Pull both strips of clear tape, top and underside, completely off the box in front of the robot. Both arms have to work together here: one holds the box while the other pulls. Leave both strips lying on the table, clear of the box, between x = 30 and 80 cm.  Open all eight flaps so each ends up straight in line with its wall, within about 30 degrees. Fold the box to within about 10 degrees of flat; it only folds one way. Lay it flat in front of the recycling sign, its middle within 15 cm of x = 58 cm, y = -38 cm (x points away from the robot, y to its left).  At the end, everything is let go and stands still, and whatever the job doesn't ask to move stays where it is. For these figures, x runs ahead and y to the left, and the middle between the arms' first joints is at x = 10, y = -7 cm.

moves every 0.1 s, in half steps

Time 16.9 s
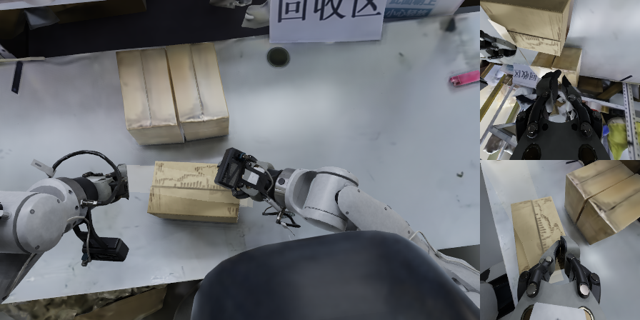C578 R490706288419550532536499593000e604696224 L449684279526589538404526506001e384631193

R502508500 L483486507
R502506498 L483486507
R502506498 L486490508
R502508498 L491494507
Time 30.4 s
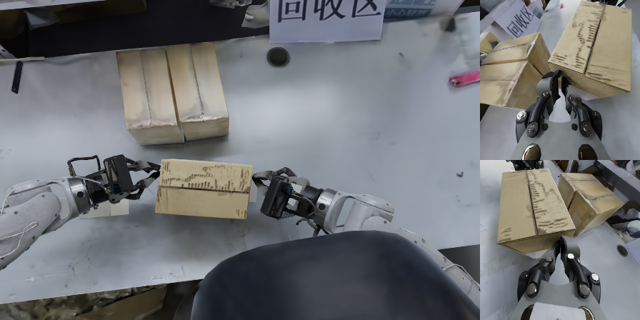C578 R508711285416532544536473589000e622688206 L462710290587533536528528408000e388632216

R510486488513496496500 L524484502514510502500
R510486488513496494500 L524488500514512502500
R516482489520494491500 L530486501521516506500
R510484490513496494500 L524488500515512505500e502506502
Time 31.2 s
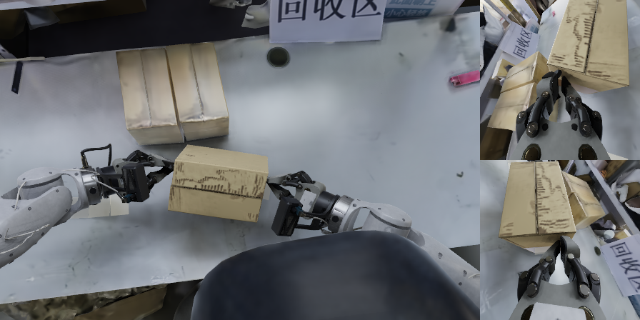C578 R516707284419532549528448581000e630680204 L469707291589533531511552415000e389633219

R518488487520494489500 L535488500523516506500
R512490488515496492500 L531490499518514503500
R514492488515496492500e514480490 L531492499518514503500
R516492487520494489500 L535494498524516504500
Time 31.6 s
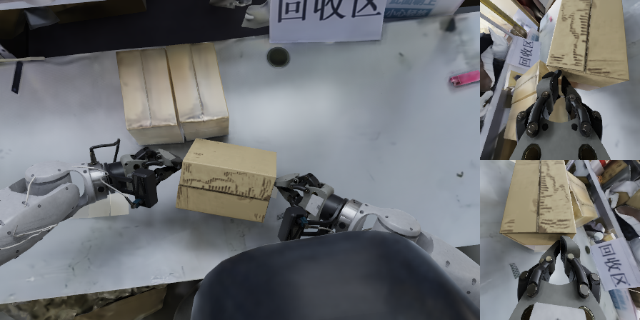C578 R520706283420532552522436573000e634676203 L474705292590532528501565424000e391633221

R512494488515496492500 L531494497518514503500
R512494488515496492500 L531496497518514503500
R516494487520494489500 L537498498523516506500
R513496486516494491500 L533498497518512503500
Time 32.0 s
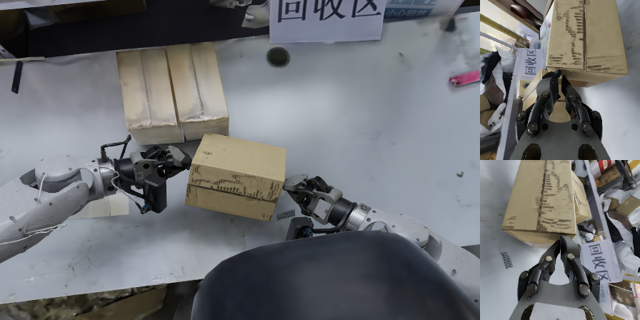C578 R524707282422532554515425565000e637670203 L478705293591532526492575435000e392634225

R513498486516496491500 L533500497518512503500
R516496487520496487500 L535502498524512504500
R510498488516494491500 L531502497518510503500e505514507
R512500488514494490500 L531504495518510503500e505516507
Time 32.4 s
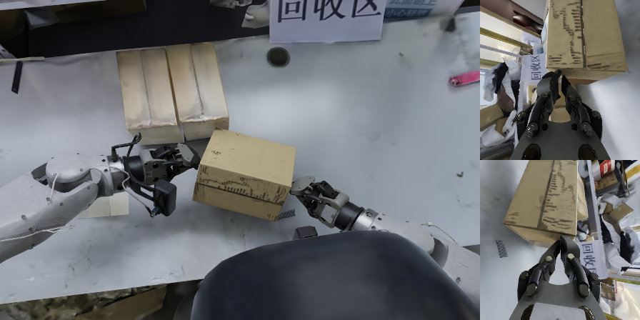C578 R528708281424532557506417555000e640665203 L482706294591532525485584447000e393635227

R516502489518496489500 L537506496522510504500
R512502490516496491500 L534506494518510503500
R512506490514496490500 L532504493518510503500
R516506491518496489500 L536508494522512504500
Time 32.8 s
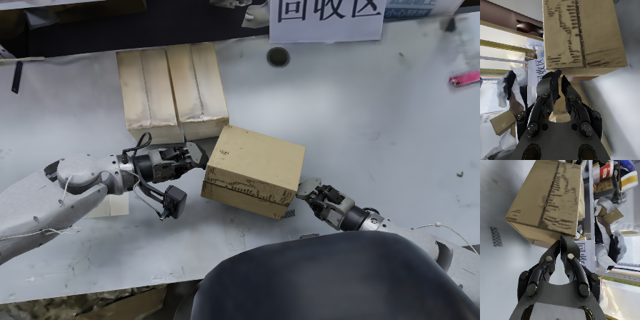C578 R532709280426531559498410544000e643660204 L487708295591532526479590461000e395637229

R514506490514496490500 L534508492516510503500
R514508490512496490500 L532510491514510502500
R515508492516496489500 L536512492520512503500
R511508494514496490500 L532512491516510503500
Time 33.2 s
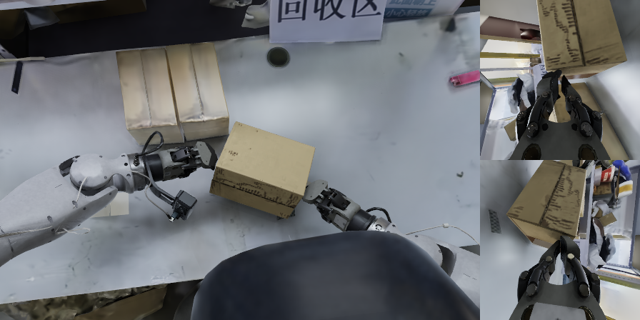C578 R536712279427531561489407534000e644657205 L491710296591532526474593475000e397638232

R512508492512498490500 L530512491514510502500
R512508492514498490500 L532514491516510503500
R510508491512496492500 L528512491514510502500
R507506493511496494500 L526512488512510502500
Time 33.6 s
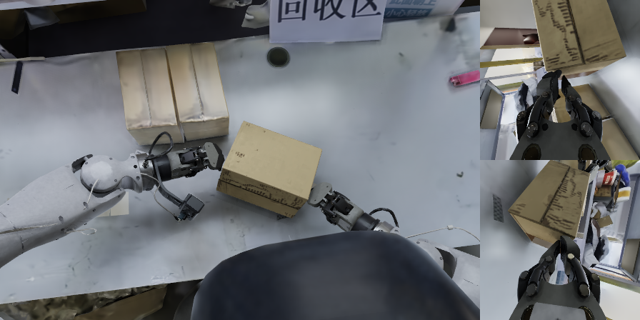C578 R539714278429531563481405526000e645655205 L494713296591532526471595487000e399640235

R509506493512498492500 L528512491514508502500
R509508493510498491500 L528512491512508502500
R503502494507498497500 L520506489506508501500
R503502494507498497500 L520506489506506501500e506514503
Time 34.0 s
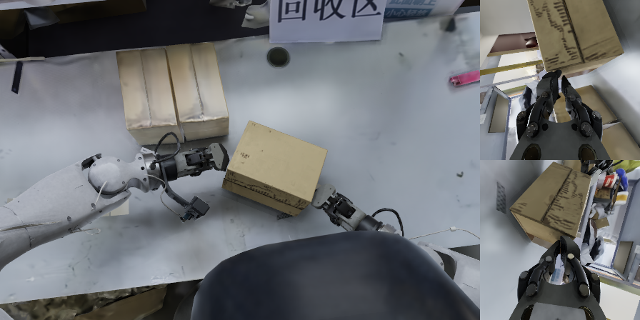C578 R541716278431531565475405520000e645654205 L497715296591532526468595495000e401641237

R503504494507498495500 L522508490508506499500e506516503
R503504494507498495500 L522508492508506499500
R503504494507498497500 L522506492508508501500
L518502491504506499500
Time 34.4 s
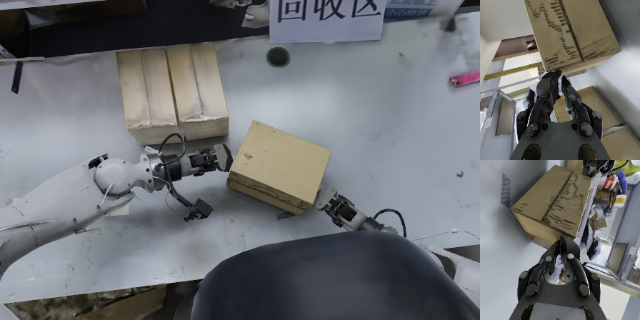C578 R543718277431531566471405515000e645654205 L499717296591532526467594501000e402643237

R501500496502498498500 L516502491504506499500
R501500496504498499500 L518506489506506499500
R503502496505498497500 L520506491506506501500
R503502496505498497500 L518506491504506501500
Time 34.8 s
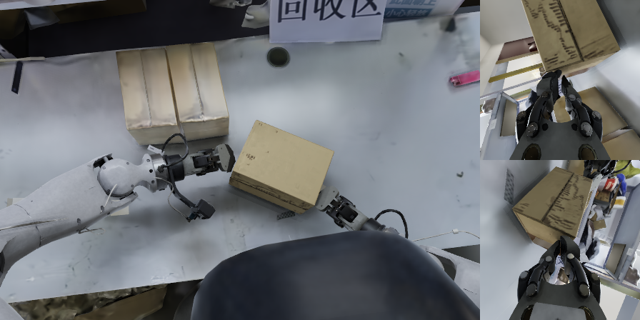C578 R544719277432531566469406512000e645654205 L500718297591532525466594506000e403644238

L516504491504504499500
R498502498 L514506490
R496504497 L512510488
R494506497 L510510488
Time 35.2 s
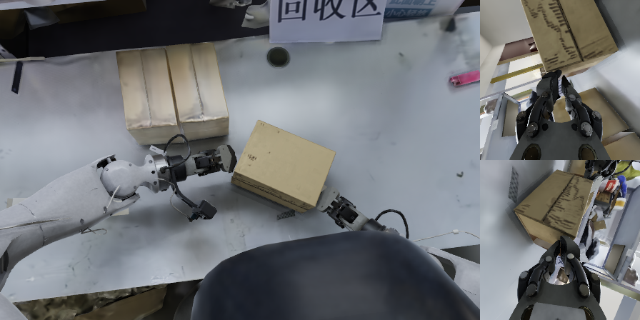C578 R544720277432532566468406512000e645654204 L501719297591531526466594507000e404645239

R494504499 L510508490
R496504499 L510508490
R496504499 L512508490
R496502499 L510508490
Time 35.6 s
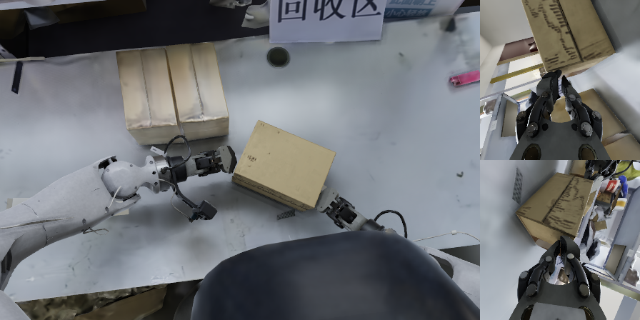C578 R545722277432532566468406512000e644656203 L501721297591531526466594507000e404646239

R496498499 L510504490
R494496499 L510502490
R494494499 L510500490
R494494499 L510500490
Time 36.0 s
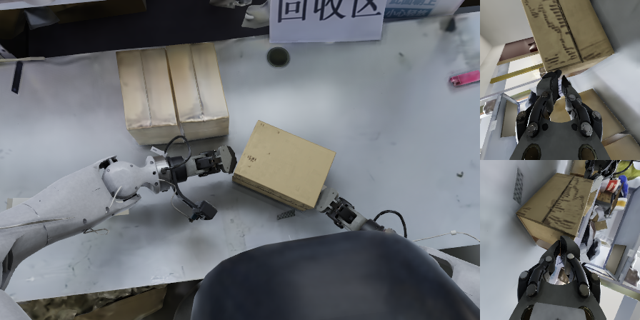C578 R545723277432532566468406512000e644656203 L501721297591531526466594507000e405646239

R494494499 L510500490
R494494499 L510500490
R494494499 L510500490
R494494499 L510500490
R494494499 L510500490
R494494499 L510500490
R494494499 L510500490
R494494499 L510500490
R494494499 L510500490
R503494494 L501500492
R512494492 L492500497
R522494488 L481500505
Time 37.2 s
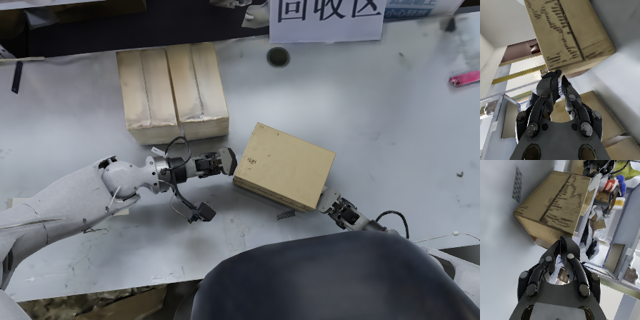C578 R546721276432530566469406511000e645653205 L501721296592530524467594508000e404646239

R529498485 L467498517
R526504490474508512514 L476478510474482496500
R519506497447516523508 L491458505447466491500
R512502502440518528508 L505444493440464486500
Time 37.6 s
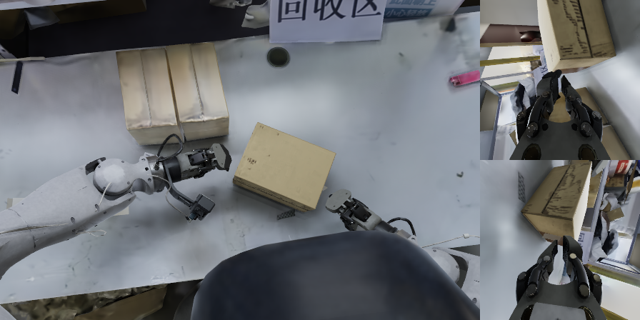C578 R551722276433539564483409537009e647644212 L498716297589534529472593478000e400643235

R511500504442518529500 L505442493442464486500
R513502504442518529507 L505446495442464486500e470488460
R515502507442516529506 L509448497444462486500e476494463
R515500509443518527509 L521462506444460482500
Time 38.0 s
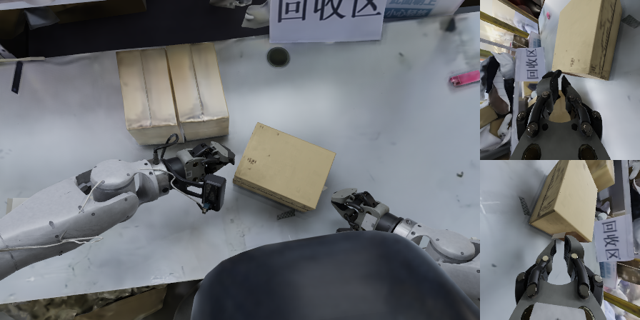C578 R553723276432550554511434574016e647633221 L500706296584540537493575434000e396640230

R518502511441518524507 L533476508445460480500
R519502509441518526509 L548496514445458478500
R520502512443520527506 L562506519447458477500
R520504512442522529509 L568514520447458477500
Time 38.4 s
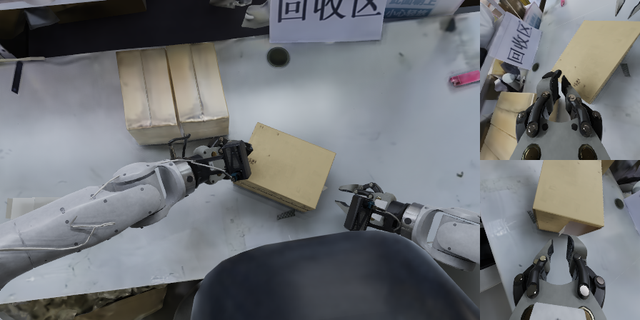C578 R556723277427556539532478592027e646627225 L510705301577544546528541413000e400645233

R520502514442522529507 L567514522447458477500e544560530
R514500515469512515500 L567516524447458477500e548566526
R506500511495504503500 L565516523447456477500
L538510513470474487500
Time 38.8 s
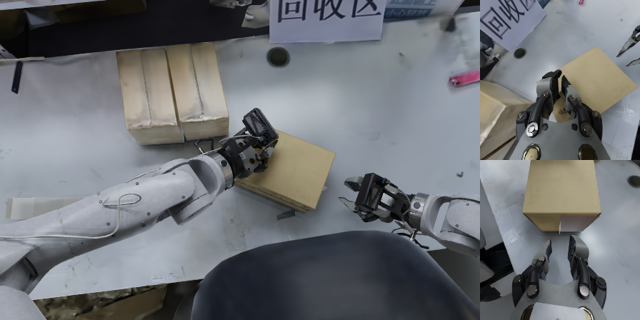C578 R558723279424556534540499592032e646628224 L523708305570550551557504418000e409655239

L514502502492494497500
L495504505
L495504505
L495504505
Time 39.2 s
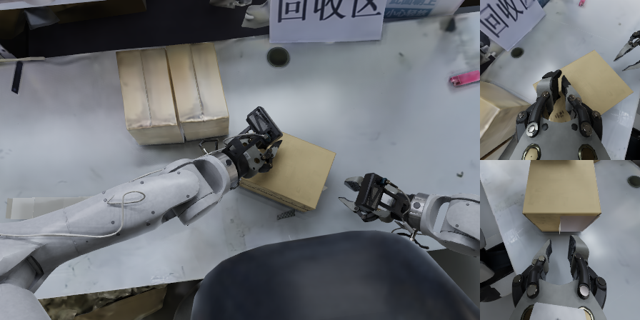C578 R558723279424556534540499592032e646628224 L524708305570550551558502419000e410656240

L495504503
L498502502
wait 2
R491506503 L498508500
R485510504 L498512498
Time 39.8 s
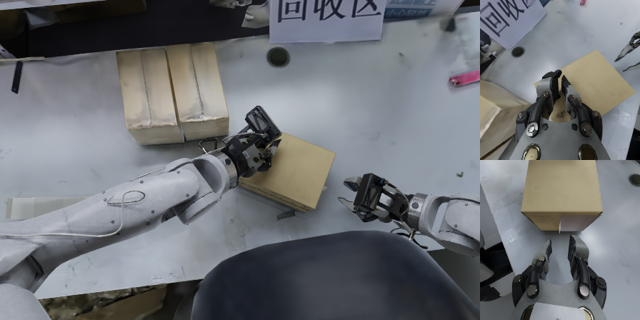C578 R558725279425556534540499592032e646631222 L523709306569551551559502419000e410656240

R481508507 L499516496
R483508507 L499514496
R485506508 L499512496
R487502506 L501510496
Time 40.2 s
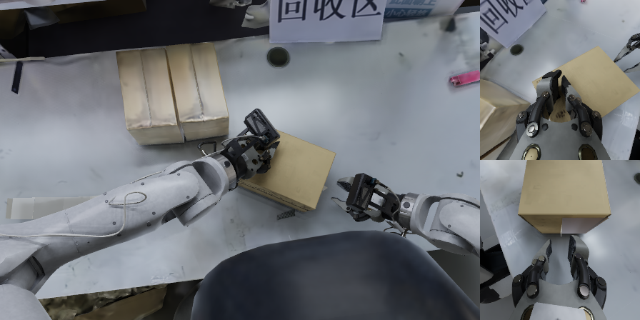C578 R555727279425556533540500592032e647641216 L523711305569551551559502419000e410657239

R488500508 L500508498
R488502508 L502508498
R488502508 L502506498
R489502506 L501508496
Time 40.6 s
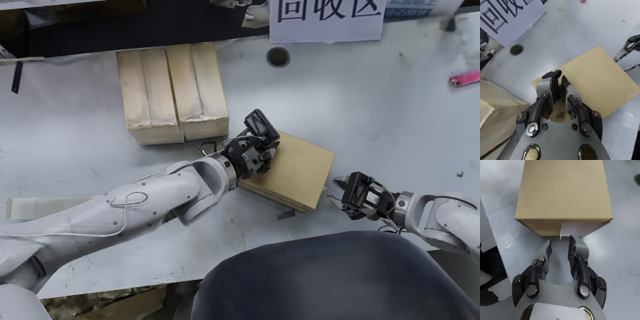C578 R553728280424556534541499591032e646647212 L523711306569550552559502419000e410658239

R491502505 L501510496
R491504505 L501512496
R491504505 L499514496
R493500503 L499514496
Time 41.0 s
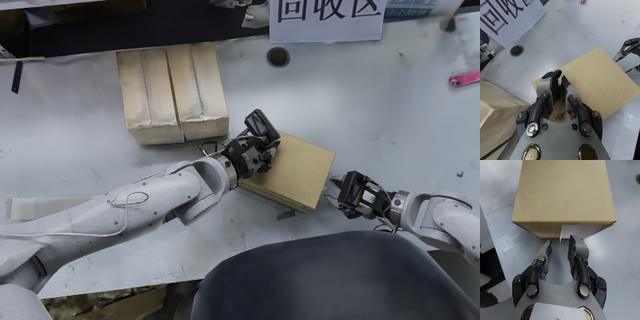C578 R551729281424556534541499591032e645652210 L524711306570550552559502419000e411658239

R493500503 L497512493
R493504503 L497512493
R491504505 L497514493
R491504505 L497514493
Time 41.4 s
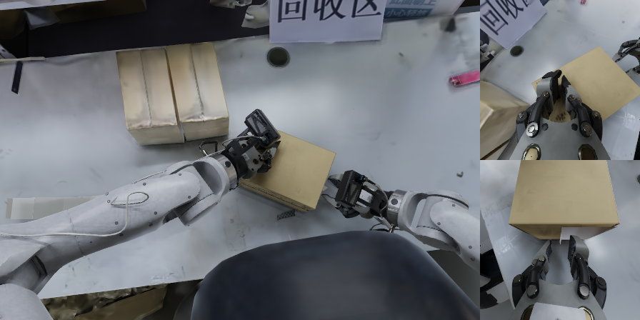C578 R550730282424556534541499591032e645654209 L524711306570549552559502419000e411658239

R491502505 L497512493
R491504505 L497512493
R493502503 L497512493
R496500501500498500468 L497512493
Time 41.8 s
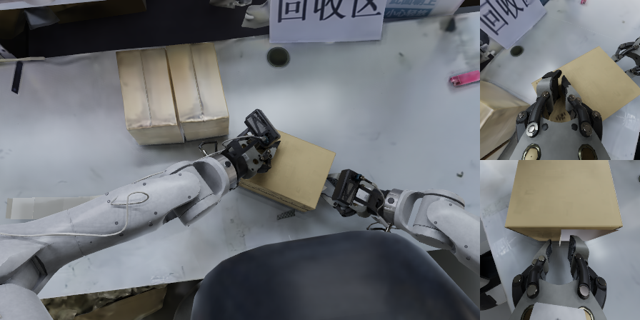C578 R549731283425556534541499591026e644658208 L524711306570549552559502419000e411658239

R498498500500498500468 L497512493
R496496497500498500481 L497512493
R496496499 L497512493
R496496499 L497512493
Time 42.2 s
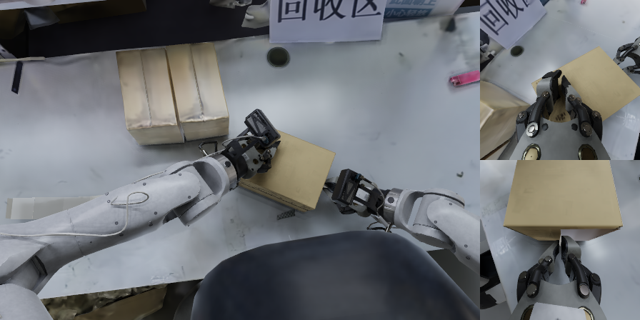C578 R549731282425557534540499592004e644658209 L524711306570549552559502419000e411658239

R496496499 L497512493
R496496499 L497512493
R496498499 L497512493
R498498500 L497512493
L499512494
L499512494
L497512493
L497512493
L499512494
L499512494
L497512493
L497512493
L499512494
L499512494
R509500497500486500498 L497512493
R517500497500472500498 L497512493
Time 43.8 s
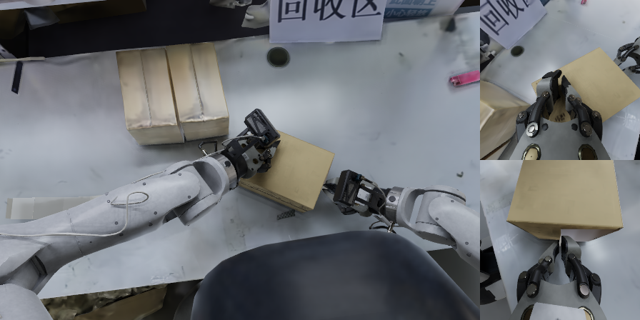C578 R550731281422556527533500594004e643658209 L523711306570549552559503419000e411658239

R527500507500468500497 L499512492
R530500515500470500497 L499512492
R519502518500486500497 L497512493
R518502525502492498497 L497512491
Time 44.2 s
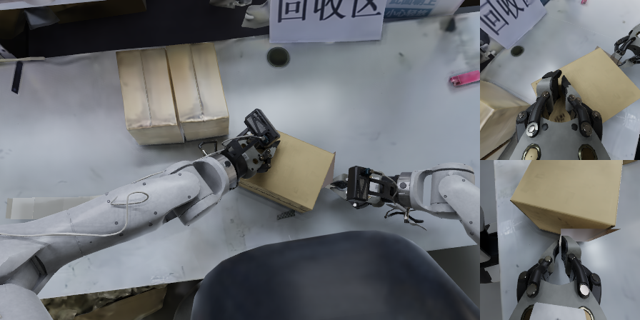C578 R554730282418556512514500599004e642661213 L523711306570549552559503419000e411658239

R521502520500484498497 L499512492
R524502528500482498497 L499512492
R516504525502490500497e495500532 L499512492
R513504529502494500497e496494534 L499512492
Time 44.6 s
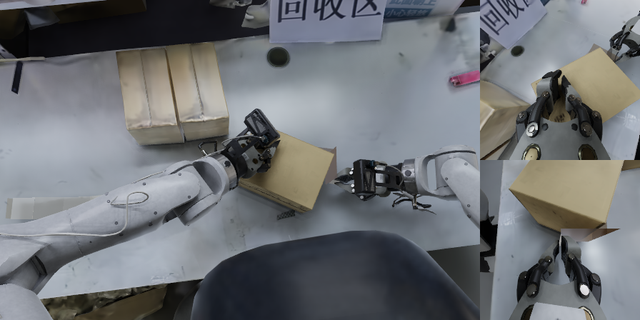C578 R556730285417555502503500600004e640664218 L523711306570549552559503419000e411658239

R518504527500490498497 L499512492
R516502535500490498497 L499512492
R515504533500492498498 L499512492
R512502535 L499512492
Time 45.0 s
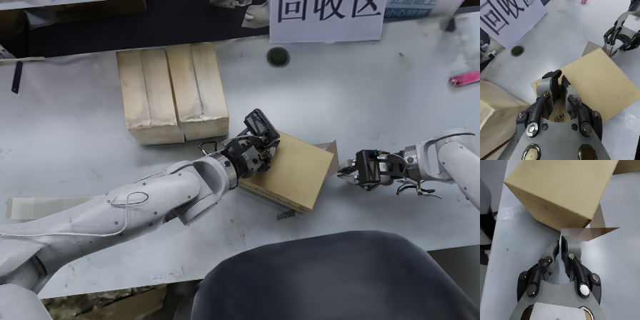C578 R558730290417555496495500600003e639661227 L523711306570549552559503419000e411658239

R510502538 L499512492
R508502538 L499512492
R506504536 L499512492
R505504529 L499512492
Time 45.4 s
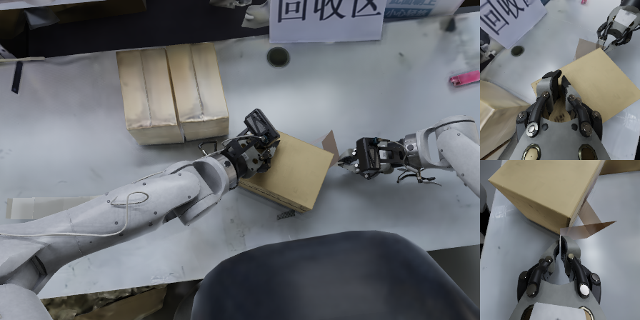C578 R559730296417555496495500600002e638659233 L523711306570549552559503419000e411658239

R499504528500504498499 L499512492
R495506530500508498499 L499512492
R495506532500510498499 L499512492
R495506532500510498499 L499512492
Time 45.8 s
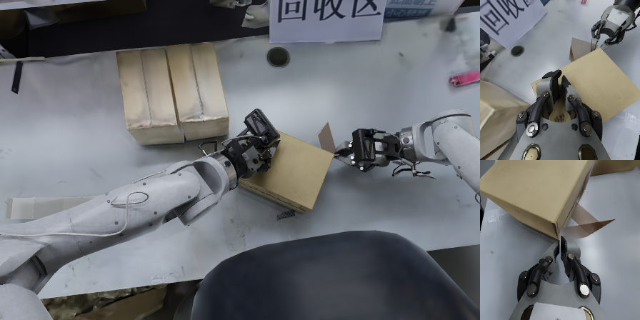C578 R557730301417555499499500600002e636660236 L523711306570549552559503419000e411658239

R497506532501510496499e495490517 L499512492
R500506522503506496499e499484516 L499512492
R503506519503506496499 L499512492
R502506523500510498499 L499512492
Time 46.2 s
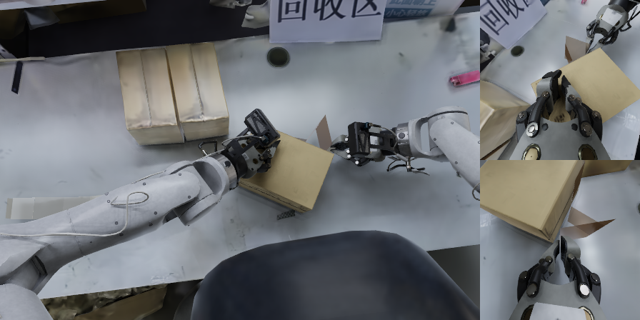C578 R555730304417555503503499600002e635659238 L523711306570549552559503419000e411658239

R500506522500510498499 L499512492
R498506522500508498499 L497512491
R499506520500508498499 L497512491
R499506520500508498499e498490512 L499512492
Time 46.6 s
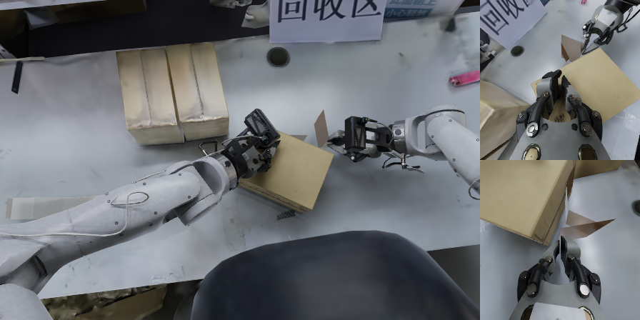C578 R553730308417555507508500600002e634659239 L523711306570549552559503419000e411658239

R501506518500508498499e498488512 L499512492
R503504517501506496499 L497512491
R504504513501506496499 L497512491
R506506511500506498500 L499512492
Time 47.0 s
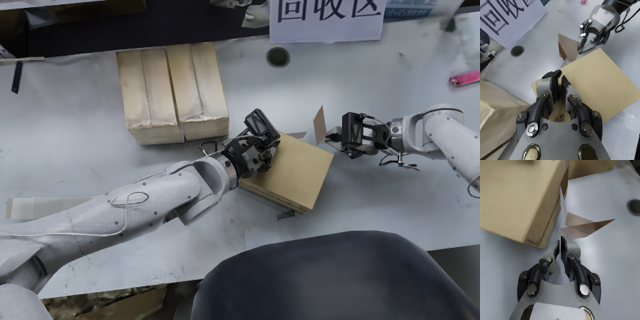C578 R552730310417556509511499599002e634658240 L523711306570549552559503419000e411658239

R508506512500508498500 L499512492
R509506516500508498499 L497512491
R512506514498508498500 L497512491
R512506514498508498500 L499512492
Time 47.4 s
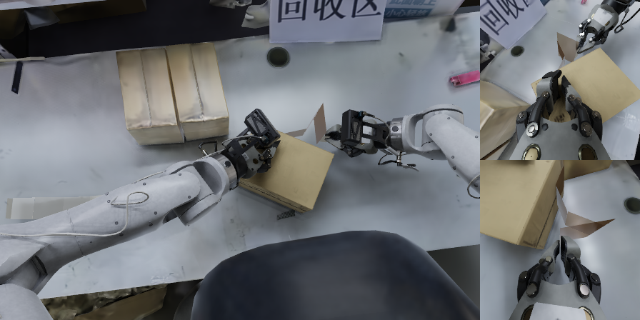C578 R552730311418555512514500599001e634657241 L524711306570549552559503419000e411658239

R514506515500508498500e503488505 L499512492
R516506515500508498500e503486505 L497512491
R520506514501508496500 L497512491
R522506516501508496500 L499512492
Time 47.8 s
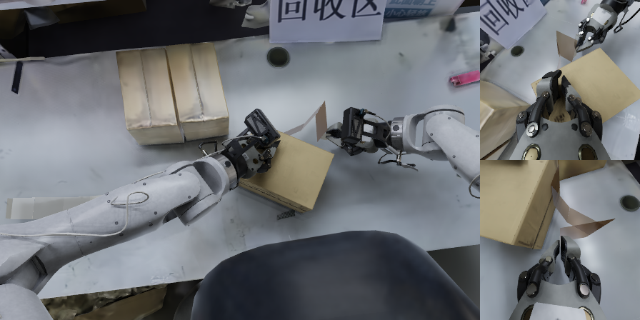C578 R553730312418555514517500599001e634656241 L524711306570549552559503419000e411658239

R522506514501506496500 L497512491
R518506511501506496500 L497512491
R516506511 L497512493
R516506511 L497512493
